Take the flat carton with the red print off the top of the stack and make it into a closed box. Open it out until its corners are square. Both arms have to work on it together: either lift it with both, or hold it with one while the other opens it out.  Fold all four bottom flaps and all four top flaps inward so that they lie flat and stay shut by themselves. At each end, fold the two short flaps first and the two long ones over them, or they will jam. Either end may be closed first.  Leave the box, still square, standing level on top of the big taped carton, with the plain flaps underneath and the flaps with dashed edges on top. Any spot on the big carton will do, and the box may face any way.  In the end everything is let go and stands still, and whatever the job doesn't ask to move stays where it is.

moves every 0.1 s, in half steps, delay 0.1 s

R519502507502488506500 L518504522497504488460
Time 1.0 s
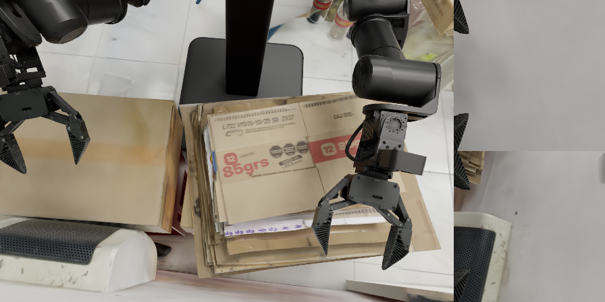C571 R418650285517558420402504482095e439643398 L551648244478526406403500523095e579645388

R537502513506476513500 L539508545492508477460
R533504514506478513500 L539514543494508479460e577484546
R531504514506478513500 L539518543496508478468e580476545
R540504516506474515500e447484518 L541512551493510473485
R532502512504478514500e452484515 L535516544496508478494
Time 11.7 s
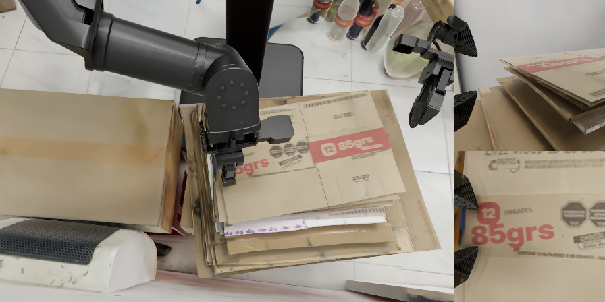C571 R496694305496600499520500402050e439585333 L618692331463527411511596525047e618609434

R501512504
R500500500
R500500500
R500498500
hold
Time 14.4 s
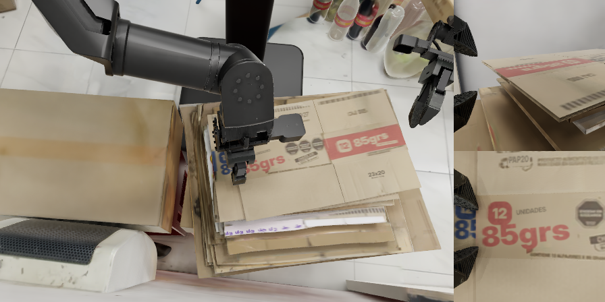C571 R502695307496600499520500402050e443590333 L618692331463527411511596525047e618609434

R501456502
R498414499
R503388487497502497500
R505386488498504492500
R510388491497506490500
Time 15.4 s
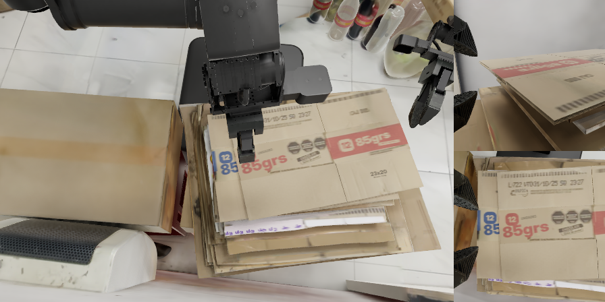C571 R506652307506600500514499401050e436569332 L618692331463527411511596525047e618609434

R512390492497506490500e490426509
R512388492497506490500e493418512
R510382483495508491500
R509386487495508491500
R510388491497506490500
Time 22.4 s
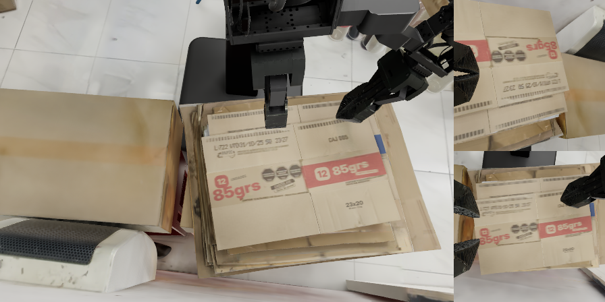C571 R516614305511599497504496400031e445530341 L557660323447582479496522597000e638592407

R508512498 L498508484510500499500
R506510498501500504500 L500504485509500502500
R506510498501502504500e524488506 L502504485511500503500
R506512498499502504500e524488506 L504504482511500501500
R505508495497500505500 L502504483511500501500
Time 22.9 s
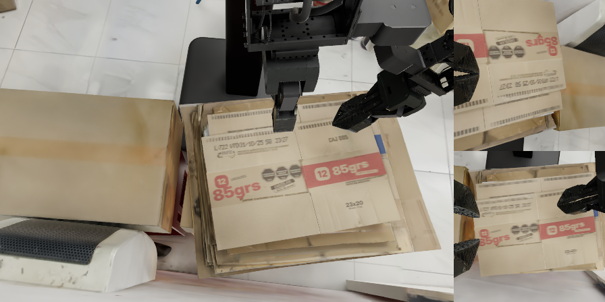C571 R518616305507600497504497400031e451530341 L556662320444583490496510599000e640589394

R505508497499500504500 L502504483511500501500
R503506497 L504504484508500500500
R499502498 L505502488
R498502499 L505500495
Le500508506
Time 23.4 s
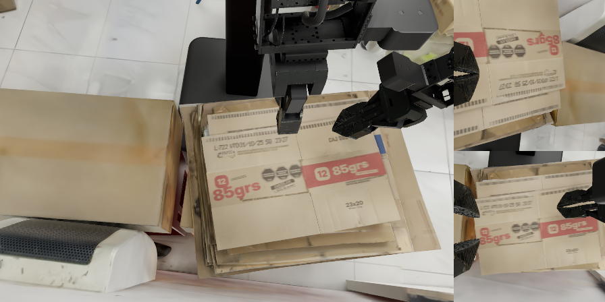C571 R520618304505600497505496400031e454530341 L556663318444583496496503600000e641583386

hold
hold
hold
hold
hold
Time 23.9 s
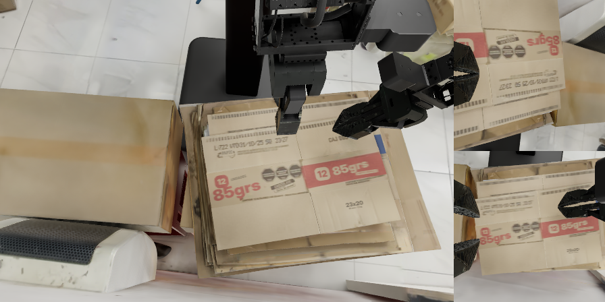C571 R519618304505600497504496400031e454530341 L556663317444583496496503600000e640584386

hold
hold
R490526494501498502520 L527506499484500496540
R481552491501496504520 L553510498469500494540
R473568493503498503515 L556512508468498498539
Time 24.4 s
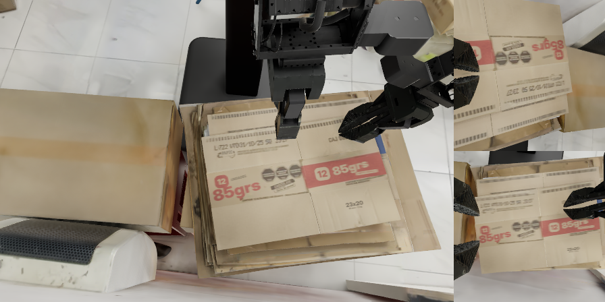C571 R518621303504600496505496400040e454531340 L560663316446584488497512599016e639589393

R473568493502498501505 L562514506468498496522
R473568493502496501500 L564516508469498494510
R474568495503496503500 L568518506469496494500
R472568495 L568518505467498494500
R474568495503498503500e482552480 L569518504469498494500
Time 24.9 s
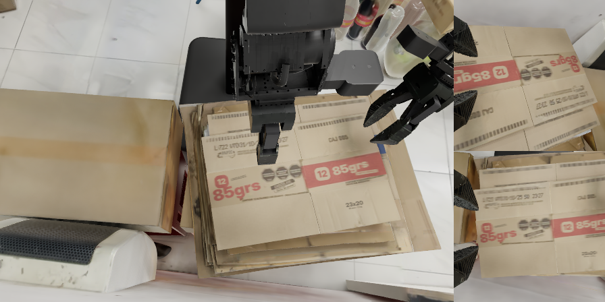C571 R512637300502600497508496400050e451539336 L575666315450578462499544590046e632597421

R474568495503496503500e480556480 L569516504469498494500
R477572500504496501500 L569516504467498492500
R475570499 L572518505469496492500
R472570495503498503500 L569516504469498494500
R474568495503496503500 L569516502467498494500
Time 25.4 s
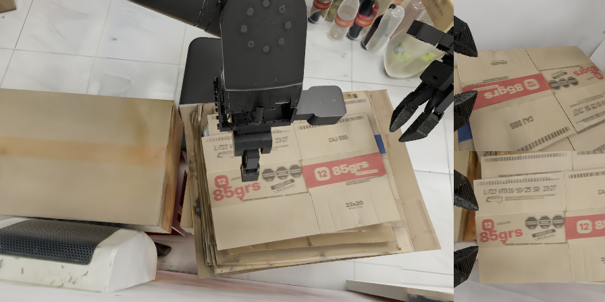C571 R506653297500600497511497401050e447550332 L592669315455564439502570572046e625598434

R474568495e487552491 L571516502467498494500e479524514
R474568495503498503500e485556492 L569514502467498494500
R473570499505498503500 L570514498467498492500
R477570498 L568518498467498494500
R472568495502498501500 L566520499467498494500
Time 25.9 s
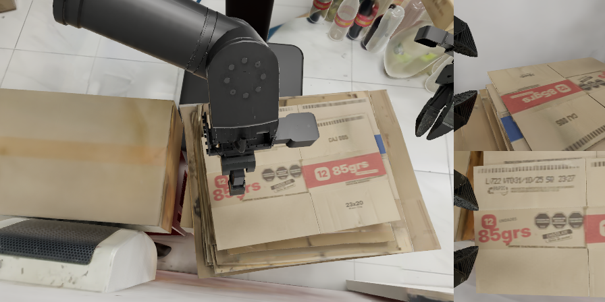C571 R500670294498600498515498401050e445561331 L609672315458544421508589546046e621604436

R474566495502496501500 L558538499472498495500
R476560496e490550501 L545548498474498497500
R481544499501500504500e490544501 L530540496483500498500
R489534505 L512536497494500500500
R494526502502498499500 L501534496
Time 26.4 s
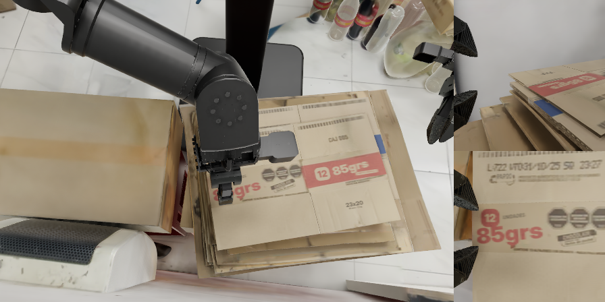C571 R495683292496600498517499401050e443570330 L620681316460527413511596525046e620612429

R494522500 L496534499
R490520501 L498526499
R492516500 L498520499
R494512500e492526502 L498516499
R496510499e490526503 L499512498
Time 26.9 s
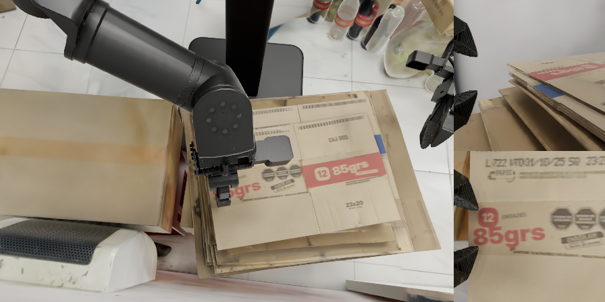C571 R493687292496600499518499402050e443573331 L620688315460527413511596525046e619615426

R498512507 L500512500
R497512503 L500512500
R496510499 L498514501
R498508501 L499510498
R499506502
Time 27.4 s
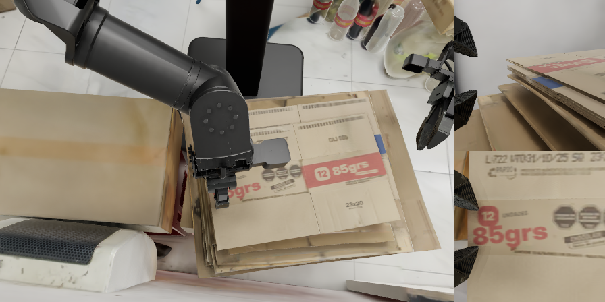C571 R493689292497600499518500402050e442577331 L619691315460527413511596525046e619617424

Re497514503
Re497512503
R499502504
hold
hold
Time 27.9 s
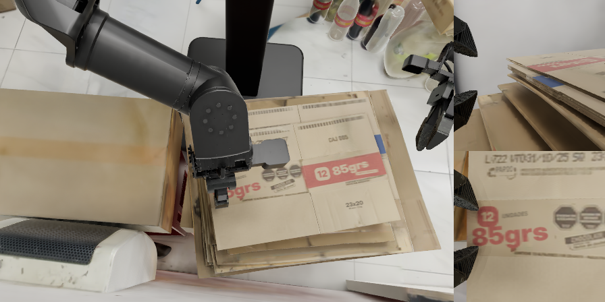C571 R493690292497600499518500402050e441578331 L619691315460527413511596525046e619617424

hold
hold
hold
hold
hold
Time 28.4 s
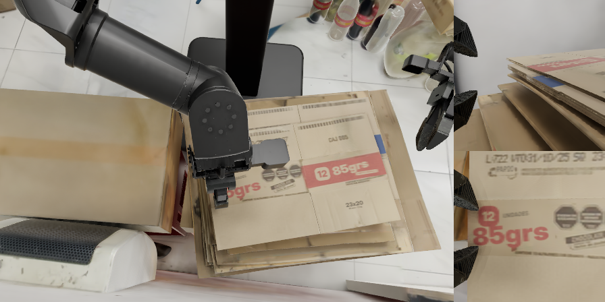C571 R492689292496600499518500402050e441578331 L619691315460527413511596525046e619617424

R500506500
R500512500
R500510500
R502510499
R502512499
R502512499
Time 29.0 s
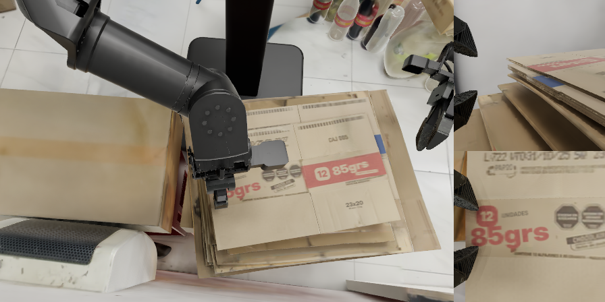C571 R492691292497600499517500402050e441580331 L619691315460527413511596525046e619617424

R502512499e501522504
R502512499e499526504
R502512506
R499512502
R497512497
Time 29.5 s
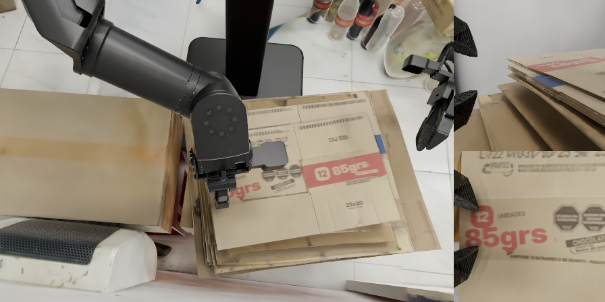C571 R493694292496600499518500402050e441583332 L619691315460527413511596525046e619617424

R499510496
R500500500
R500500500
R500498500
hold
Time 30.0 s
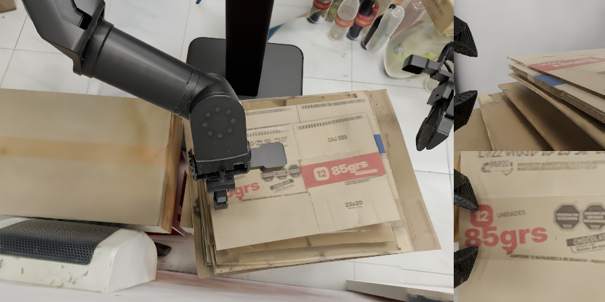C571 R492695292496600499518500402051e441584332 L619691315460527413511596525046e619617424

hold
R486492495
R473488491502500501500
R457490485
R452494482
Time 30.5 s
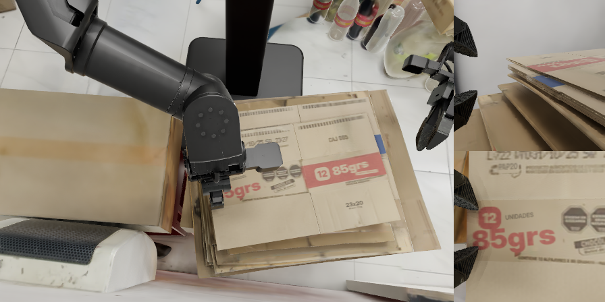C571 R489694292496600501518501402050e439582332 L619691315460527413511596525046e619617424

R453500488
R462506491
R478510496e481512507
R489512499e489516507
R505510505
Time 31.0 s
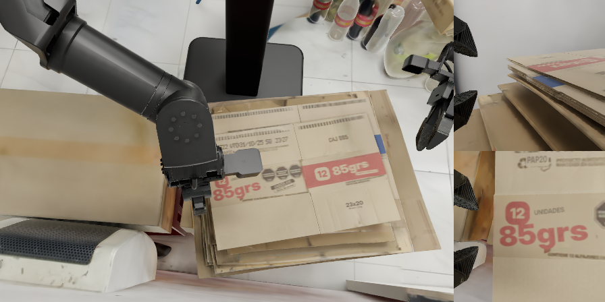C571 R480694289496600500518501402050e433582334 L619691315460527413511596525046e619617424

R511504503
R528500503
R541500506
R550500509
R550500509
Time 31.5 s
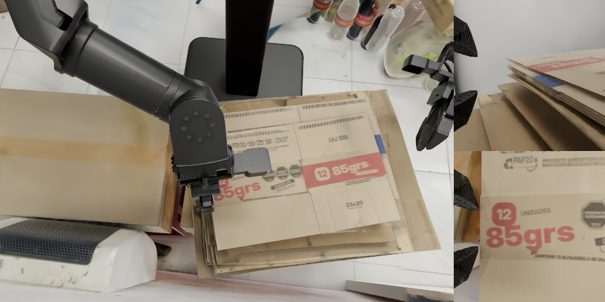C571 R486695290495600500517501402050e437584333 L619691315460527413511596525046e619617424

R550502509
R551502511
R551500511e529522500
R551500511e530524502
R554504515
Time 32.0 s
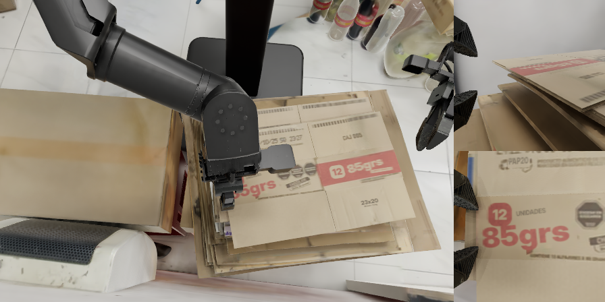C571 R496695292495600500517501402050e445587332 L619691315460527413511596525046e619617424

R551502513
R535500507
R516500504
R501458504
R497414503
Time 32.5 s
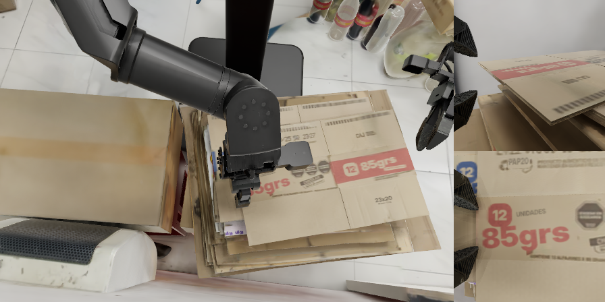C571 R504694294495600501518501402050e449588332 L619691315460527413511596525046e619617424

R501386496496502493500e457448493
R506384498495504491500e456452497
R510390508499504490500
R511390510499504490500
R510388508497506490500
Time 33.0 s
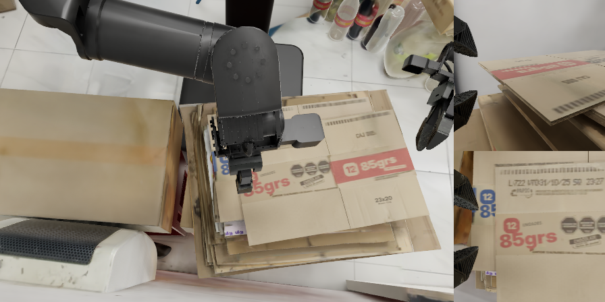C571 R505668297501600501515501401050e441577331 L619691315460527413511596525046e619617424

R511388510497506490500
R513388511497504488500
R511388510497504490500
R511390510497504490500
R513388509497504490500
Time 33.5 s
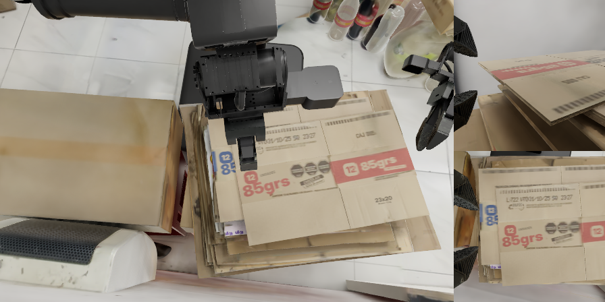C571 R507641301510600501510500401050e435564332 L619691315460527413511596525046e619617424

R511388511497506490500e489428513
R511388510495506489500e490424517
R509384504493506489500
R510386506495506491500
R507432504498502494500
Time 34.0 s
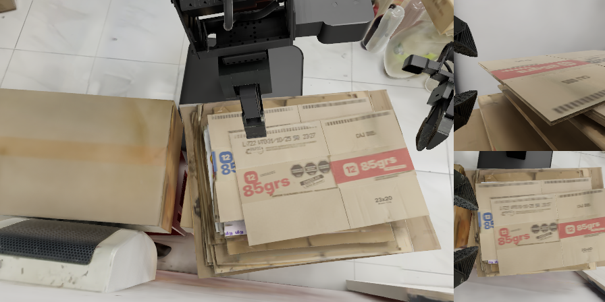C571 R510614305518598499505498400050e433550335 L619691315460527413511596525046e619617424

R503474497e500476508
Re499488504
R499498496
hold
hold
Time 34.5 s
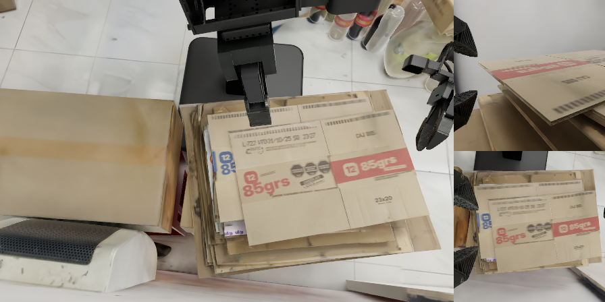C571 R511608306520598498505497400050e433545337 L619691315460527413511596525046e619617423

hold
L485506483
L472514466
L460512459
L457510458498498501500
L454506461
L449502464
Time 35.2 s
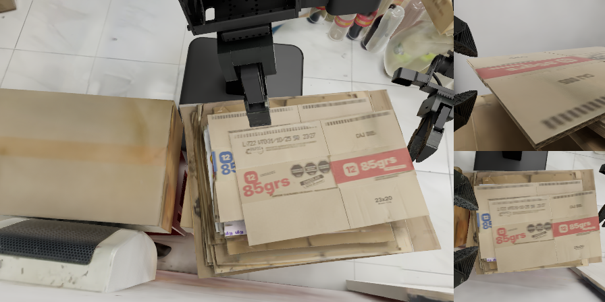C571 R511608306520598498505497400050e433545337 L612695307461528412511596525046e616621421

L469482477492502500500
L485466492485502500500
L498464499485502500500
L497466503485502500500
L499466502485500498500
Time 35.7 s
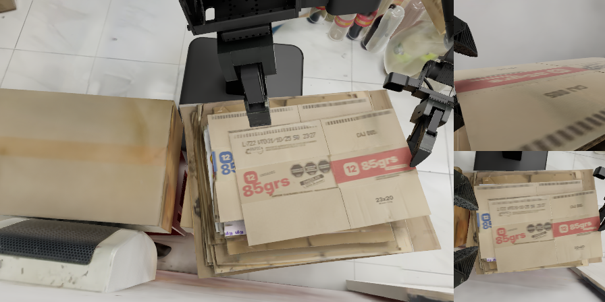C571 R511608306520598498505497400050e433545337 L607689303460519411512598516046e613624422

L499466502485500498500
L498464501485500500500
L498464501485500500500
L499478502492500500500
L499494502
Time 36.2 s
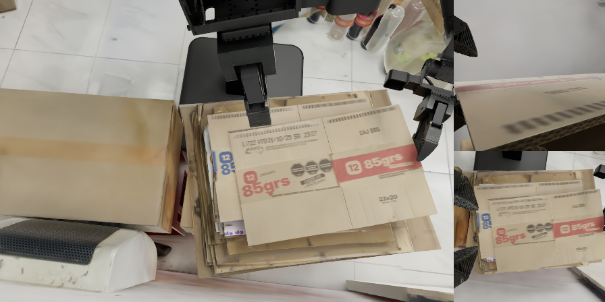C571 R511608306520598498505497400050e433545337 L606681303460508409513599503046e613623424

hold
hold
L500498500500500500460
L500498500500500500460
L500498500500500500462
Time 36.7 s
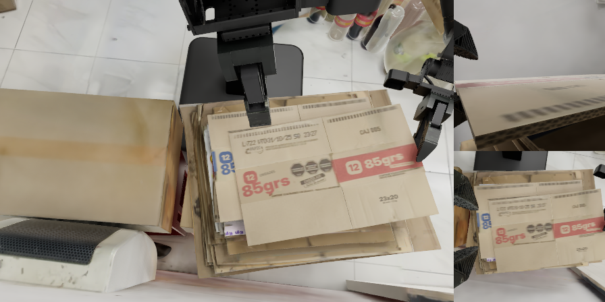C571 R511608306520598498505497400050e433545337 L606680303460508409513599503029e612623424

L500500500500500500481
L500500500500500500495
hold
hold
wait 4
R500500500500500500480 L496478501513500503496
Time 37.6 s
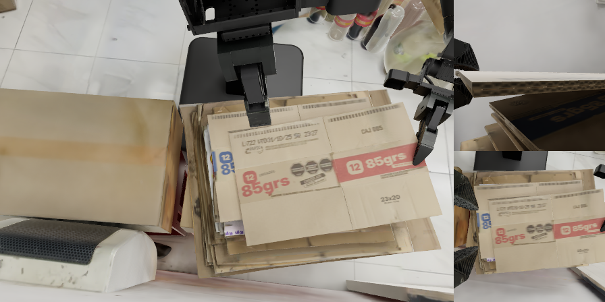C571 R511608306520598498505497400050e433545337 L606680303460508409513599503006e613622425

R500500500500500500480 L494456500528500505496
R500500500500500500485 L483442507530502504496
R500500500500500500494e501474510 L474448511530502504496
Re499468513 L463456518533502506496
R494492491 L460458521533502506496
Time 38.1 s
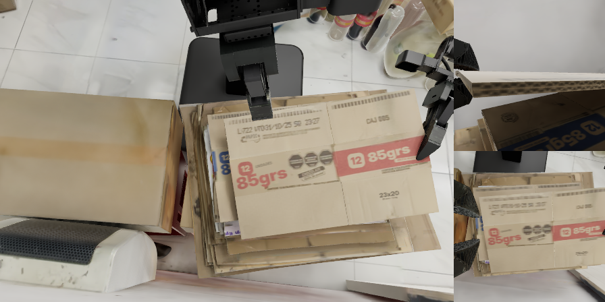C571 R511609306520598499505498400031e433543338 L602671304459530414508595529006e615615432

L453462525532502504496
L449466526530502504496
Re502468514 L441468526531502506496
Re502464516 L439472527533502506496
R496496493 L435474528533502506496
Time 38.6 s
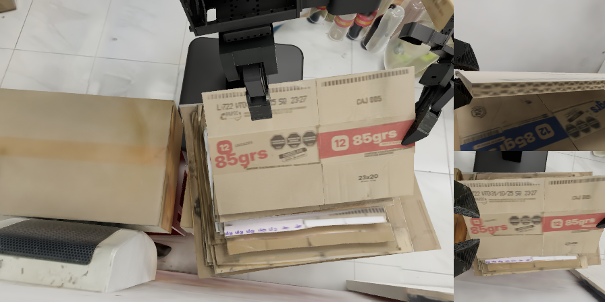C571 R511608306520598499505498400030e433540339 L590663311457553427503582557006e616607439

L435478528530502504496
L435480526531502506496
Re504470514 L434484524533502506496
Re502466516 L433488522533502506496
R495496495 L432490518531502506496
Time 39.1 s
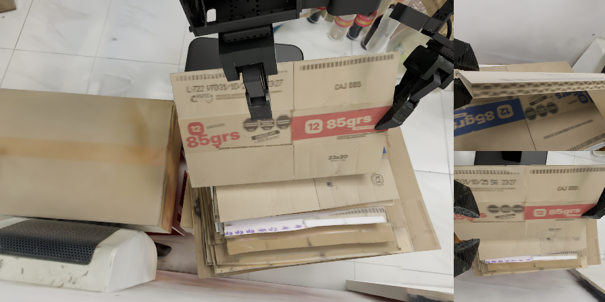C571 R511608306520598499505498400030e433536340 L575659318454571446498560580006e619604437

R510508499499500504500 L437494513531502506496
R518520499500502508500 L440496508531504508496
R525528500501500510500 L449500501529504507496
R523528500503500510500e552476502 L458504497526502505496
R515520500502500508500e538470509 L472502497518502504496
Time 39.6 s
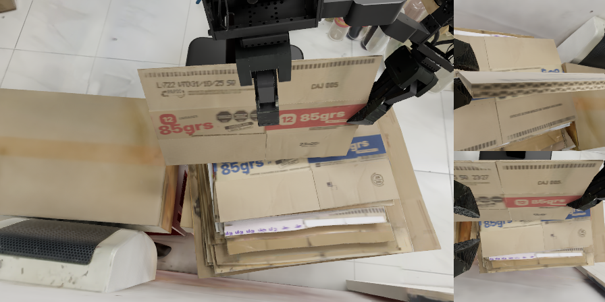C571 R514612305515599498504497400030e440535340 L562660321449581470496533594006e627607421

R509510494498500507500 L481504491516502504496
R513512494498500507500 L485512490519500503496
R514516498500500506500 L488510487519500501496
R508512498 L492504492511502501496
R505510497499500504500e519482509 L497502488509502502496
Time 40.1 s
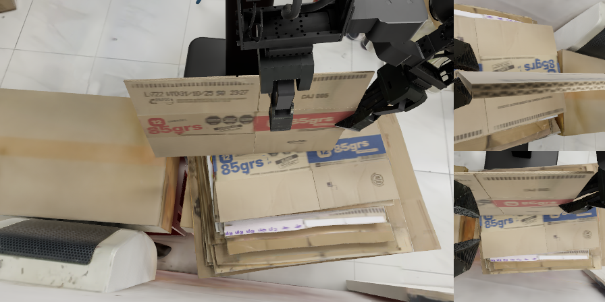C571 R517615304509600498505497400030e448532340 L557662320446583484495517599006e631608406

R505512497e525480510 L497504490513500503496
R507508496499502504500 L502504483511500501496
R507508494499502504500 L500502484511500501496
R508510498 L500502485513500503496
R503506497 L499500490506500500496
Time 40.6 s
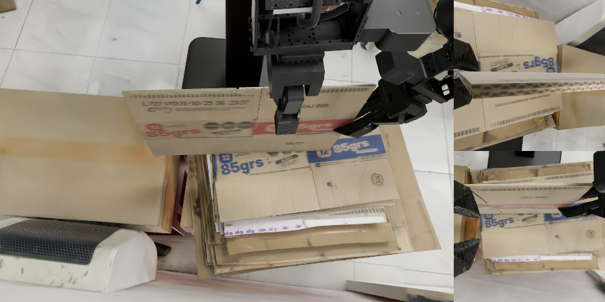C571 R519617304505600498505497400030e453531340 L556663318444583493496505600006e632608397

R499504496 L502500493
R499504496
hold
hold
hold
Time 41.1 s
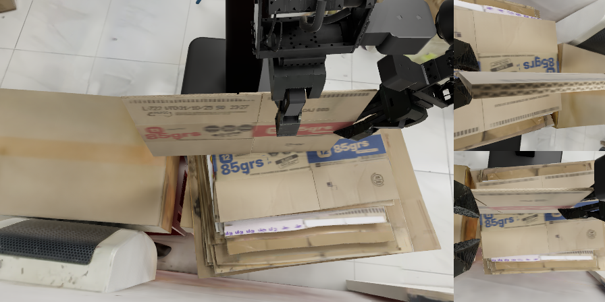C571 R519618304505600498504498400030e454531340 L556663317444583494495503600006e633608395

hold
hold
hold
hold
R500524500
R500550500
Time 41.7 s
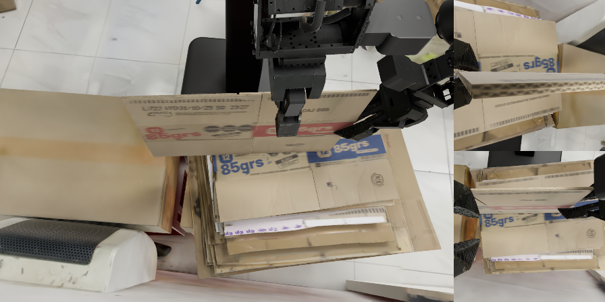C571 R519618303505600497504497400030e454531340 L556663317444583494495504600006e633608394

R498552515
R499540525
R498518540
R497508551e497492503
R499500544e498482509
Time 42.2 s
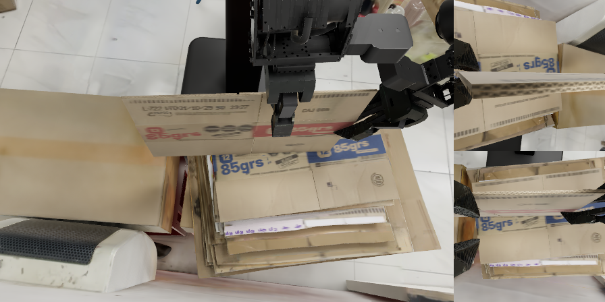C571 R519627309505600497504497400030e453535338 L556663317444583494495504600006e633608394

R495496528
R497496519
R497494513
R492470510e501466518
R486450510e496450530
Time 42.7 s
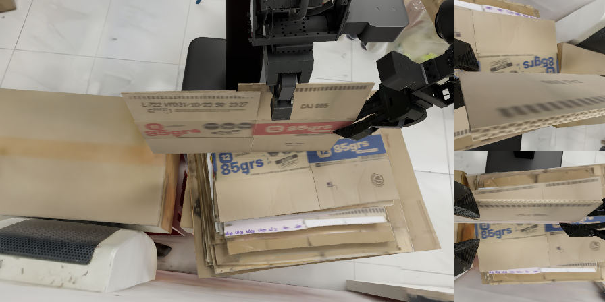C571 R519626314505600498504497400030e451532339 L556663317444583495496504600006e633608394

R457456503
R435478503
R436490503
R436498503
R430506502e441492520
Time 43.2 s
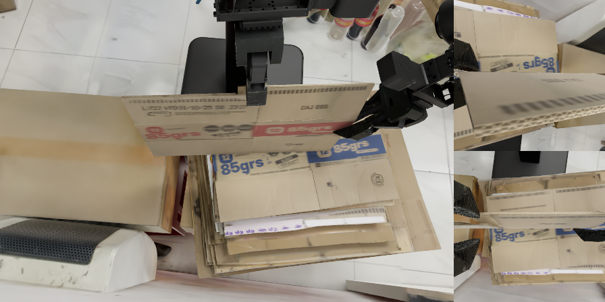C571 R507619316505600498505497400030e442526345 L556663317444583494495504600006e633608394

R438510500e449492520
R460530496
R479554497
R491542490
R496516478
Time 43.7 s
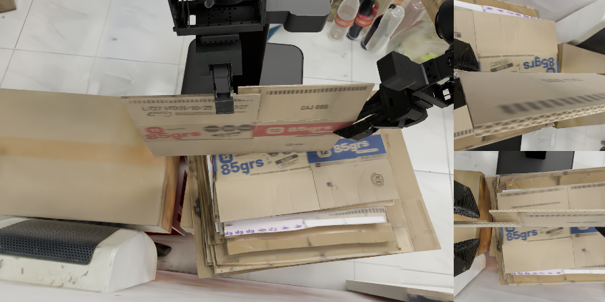C571 R497626315505600497504497400030e433527346 L556663317444583494495504600006e633608394

R502500468
R501500473
R505476486
R510452497
R525458501
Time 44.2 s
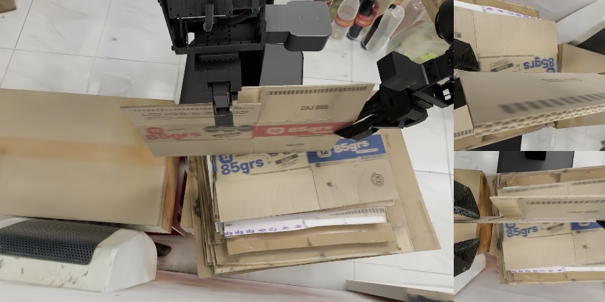C571 R498624310505600499504499400030e434528345 L556663317444583494495504600006e633608394

R533480506
R530494511
R525496508
R520496505
R516496506
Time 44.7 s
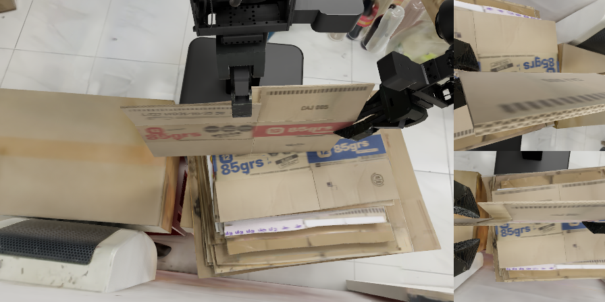C571 R504620312505600498504497400030e439525346 L556663317444583494495504600006e633608394

R509498504
R507502502
R509506502
R509508504
R510508506
